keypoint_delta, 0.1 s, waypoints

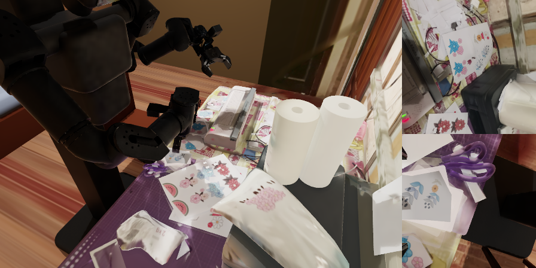R -97 666 722, -18 98 2, 9 0 100, 92. L 93 499 994, 54 59 -60, -75 1 -66, 107. Camera 754, 0 65 76, 100 1 0

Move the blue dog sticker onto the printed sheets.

R501500499502499504502500495
